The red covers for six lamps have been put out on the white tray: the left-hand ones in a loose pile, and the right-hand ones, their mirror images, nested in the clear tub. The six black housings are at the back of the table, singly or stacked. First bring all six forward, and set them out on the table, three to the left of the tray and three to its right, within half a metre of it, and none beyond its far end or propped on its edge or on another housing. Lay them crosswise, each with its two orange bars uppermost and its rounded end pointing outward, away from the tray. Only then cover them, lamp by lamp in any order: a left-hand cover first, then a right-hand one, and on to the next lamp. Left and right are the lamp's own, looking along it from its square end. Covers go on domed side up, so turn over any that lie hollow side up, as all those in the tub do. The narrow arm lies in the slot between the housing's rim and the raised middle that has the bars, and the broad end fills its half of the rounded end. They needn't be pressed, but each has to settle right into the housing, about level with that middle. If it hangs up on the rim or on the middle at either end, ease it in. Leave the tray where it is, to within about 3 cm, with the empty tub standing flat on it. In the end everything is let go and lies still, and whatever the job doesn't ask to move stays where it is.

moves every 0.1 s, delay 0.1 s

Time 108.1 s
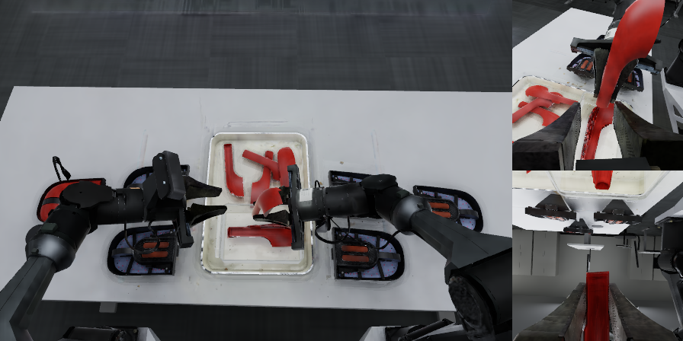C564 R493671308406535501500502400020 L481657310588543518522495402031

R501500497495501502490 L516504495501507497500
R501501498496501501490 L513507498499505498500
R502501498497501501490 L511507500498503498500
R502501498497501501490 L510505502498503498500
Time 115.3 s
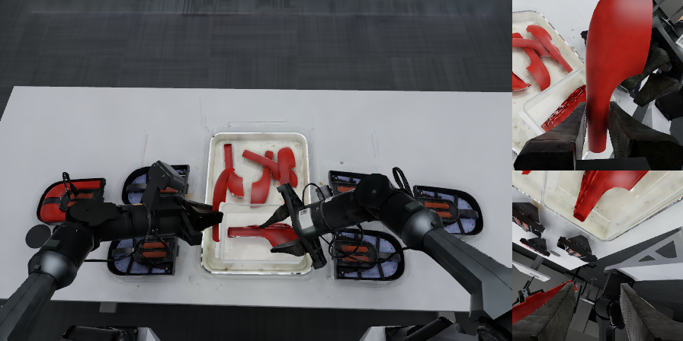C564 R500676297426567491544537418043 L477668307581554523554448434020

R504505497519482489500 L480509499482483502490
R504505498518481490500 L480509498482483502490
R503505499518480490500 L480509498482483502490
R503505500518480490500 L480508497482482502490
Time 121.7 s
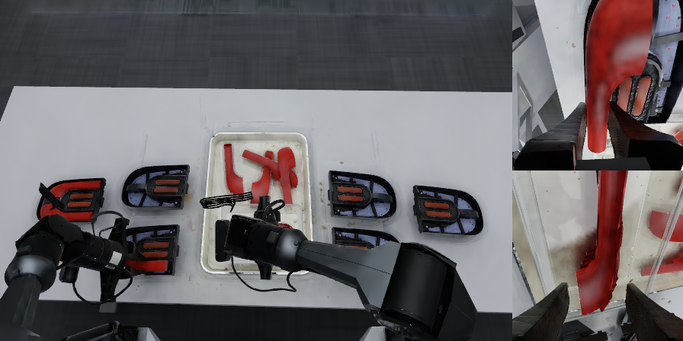C564 R504699305524594526499474596054 L437695287538592500504498600020

R506522505493501501500 L502501503498501502490
R506519503494501501500 L501499504
R504512501496501501500 L501503504
R502507499 L500505504
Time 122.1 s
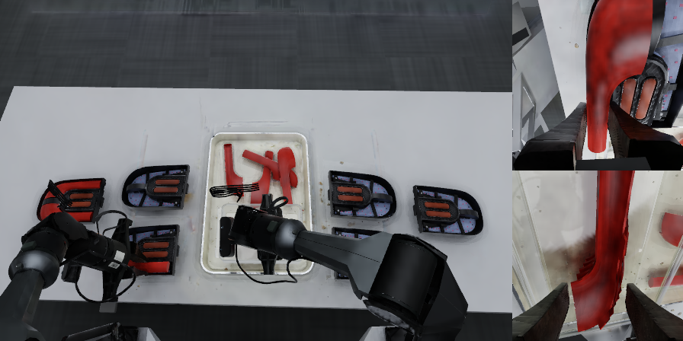C564 R505705306523595520499479598054 L437696287537593497505501600020

R501504499 L501507503
R502504499 L502508501
R502504499 L502508501
R501503499 L503508501
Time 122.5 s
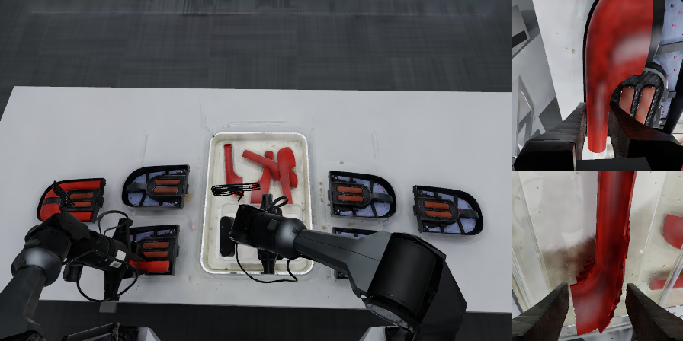C564 R505705306523595520499480598054 L436699287536593498504501600020

R502503499 L503506501
R501502499 L503503501
L503501501
L503500501
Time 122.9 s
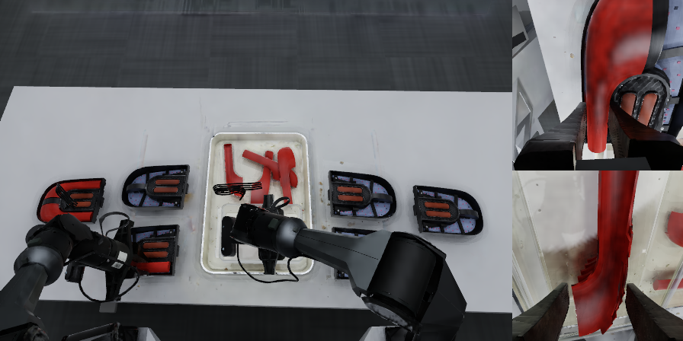C564 R506706306523596518500481598054 L436701287536593498504501600020

L503500501
L503500501
L503500500
hold
hold
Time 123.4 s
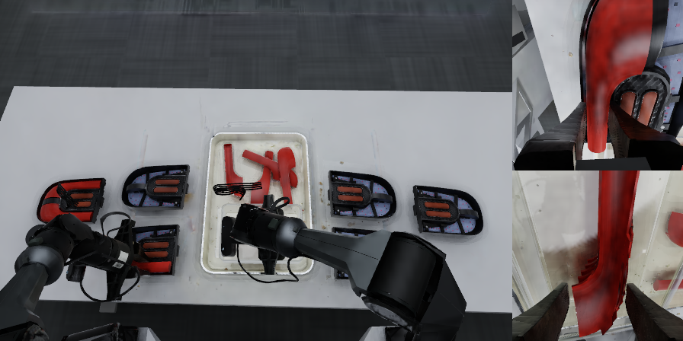C564 R506706306523596518500481598054 L437701287536593498505500600020

hold
hold
hold
R500500500500500500475 L500500500500500500514
R500500500500500500475 L500499501500500500512
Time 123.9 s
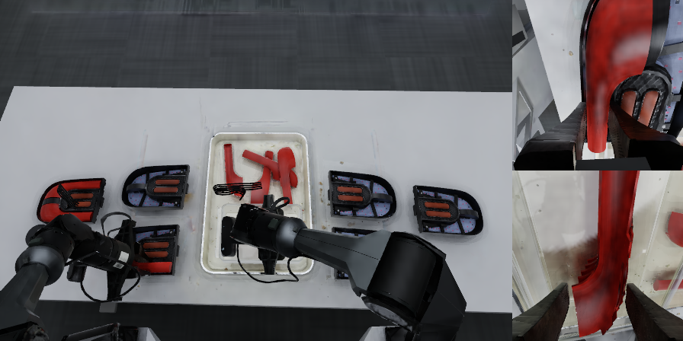C564 R506706306523596518500481598049 L437701287537593498505500600021

R500500500500500500487 L500499500500500500509
R500500500500500500487 L500500500
R500500500500500500487 L500500500
L499500501
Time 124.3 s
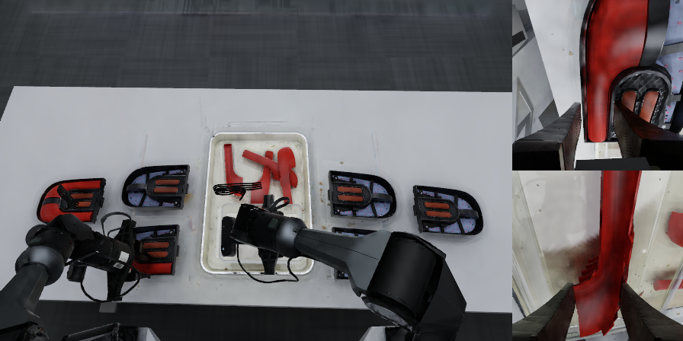C564 R506706306523596518500481598043 L437701287537593498505500600031

L500500500
L500499500
R500493500 L497494501
R500486500 L495489501
R500475502501499501490 L493484500
R499465504502500502490 L491480500
R498464513503500503490 L493485499
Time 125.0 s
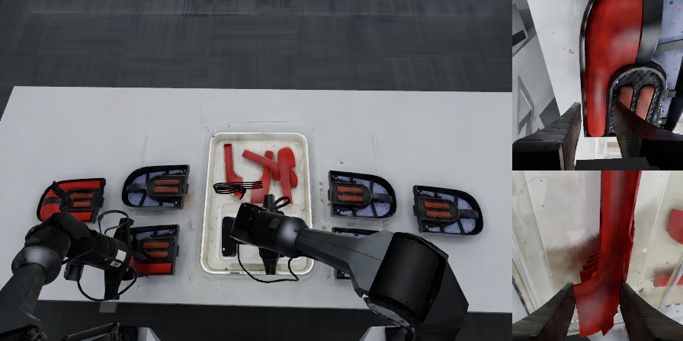C564 R506704306524595518499482598043 L436698288537593498505500600031

R498470519504500504490 L496490499
R499477521503500503490 L497495499
R499483514502500502490 L497496500
R499486513502500502490 L497496500
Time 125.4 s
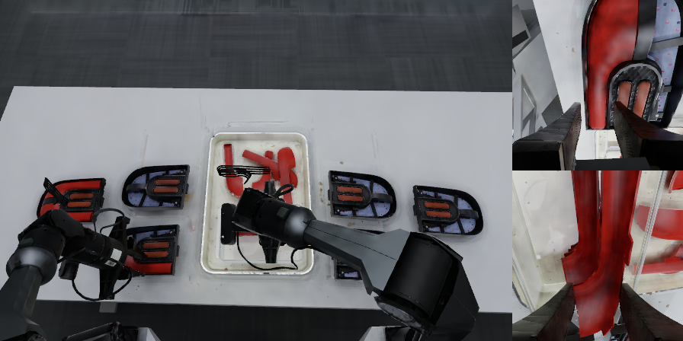C564 R506697311521596520500480598043 L436696287537593497506500600031

R499489513502500502490 L498496500
R499489514503500502490 L498497500
R499490513503500502490
R498491512
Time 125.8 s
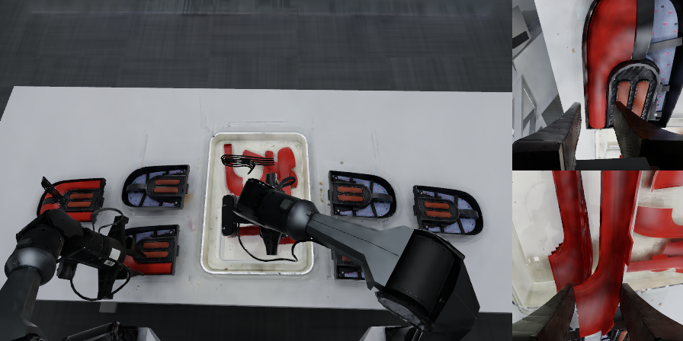C564 R506695314520596521501479598043 L435695287537593497506500600031

R498491512
R497492513503500502490
R498493511
R498494508
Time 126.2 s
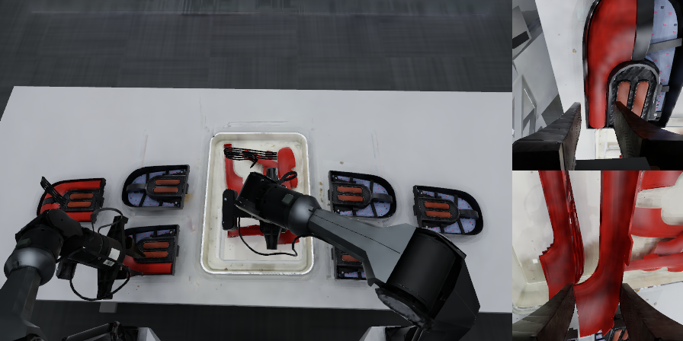C564 R506694317519596522501478597043 L435695287537593497506500600031

R498495506
R498495505
R498495505
R498496504
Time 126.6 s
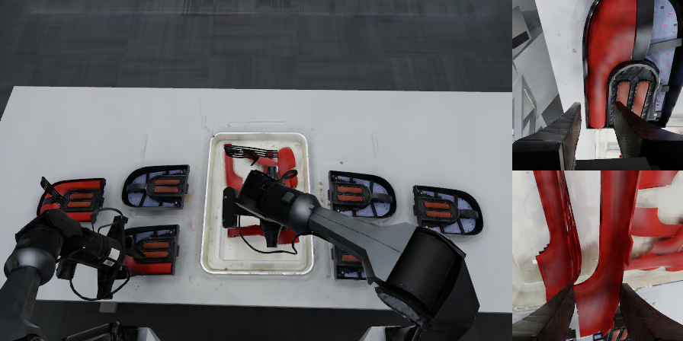C564 R506694318518596522501477597043 L435695287537593497506500600031

R499497503
R500498502
hold
hold
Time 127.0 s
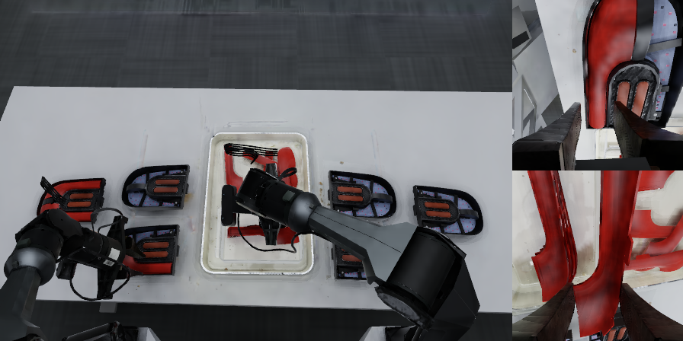C564 R505693319518596523501476597043 L435695287537593497506500600031

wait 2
R503494494498501505490 L509490504504496498500
R506488489495502511490 L518481508509492497500
R507482484494503517490 L526472510512488493500
R506479481494503520490 L532469510513488490500
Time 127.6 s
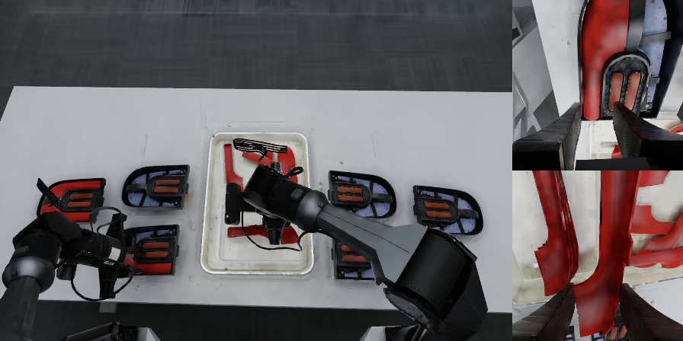C564 R507690318513597521504479598043 L437691289537593506500494600031

R503483483495502517490 L528475507510491491500
R501483483496501517490 L528475506510492489500
R500482482496501519490 L530473506510492488500
R500484483497501517490 L527476505509493488500
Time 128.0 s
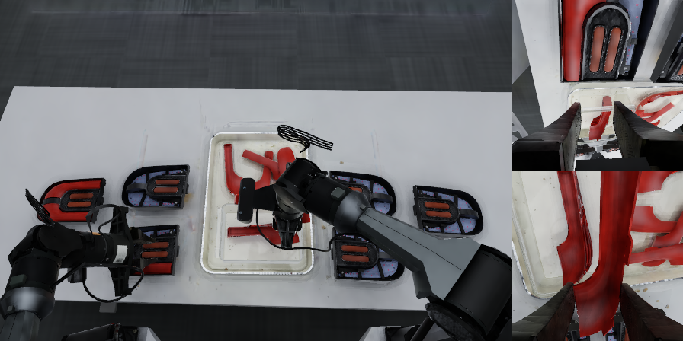C564 R509684313495599515510486598043 L446682293544587523488480597031

R498483483498501518490 L528474504508494487500
R497481483498501519490 L529472505509494485500
R497483485498500518490 L527474505508495486500
R496482485499499519490 L527472505508496484500
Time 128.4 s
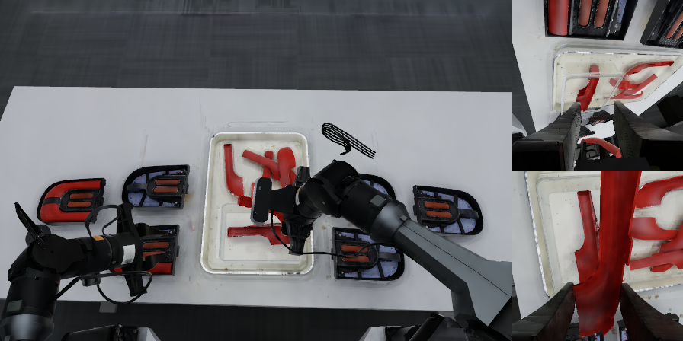C564 R509678308477597512513491599043 L455672294554577535479472594031

R495480484500499520490 L528470505508497483500
R495482486501499518490 L525473505508497485500
R494481487502499518490 L526471504507499484500
R493479487502499519490 L527468504506500482500
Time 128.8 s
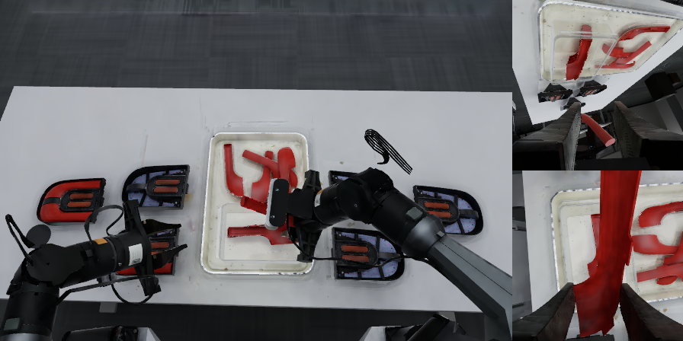C564 R508672304459590511513494599043 L463663295565564542472468591031

R494481489502499517490 L524471503505500484500
R493480489503498518490 L524468503505502483500
R493479489504497519490 L525465503506503482500
R493481490504498517490 L522468503505503484500
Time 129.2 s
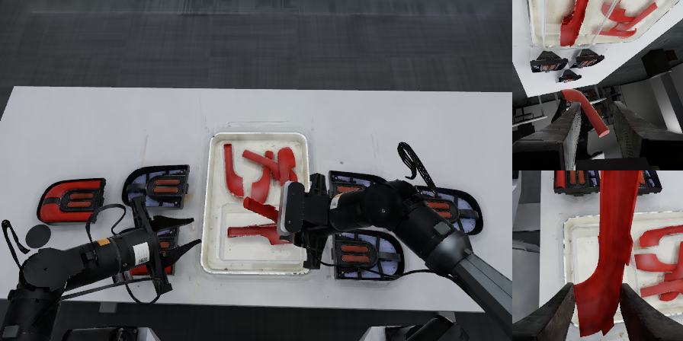C564 R506666300442581512512494599043 L471653295576549544468469590031

R492478491505497519490 L525465501504507483500
R492474491507496521490 L527461500504509481500
R492471491509495523490 L530456499502513480500
R492469490510493523490 L531455496501516480500
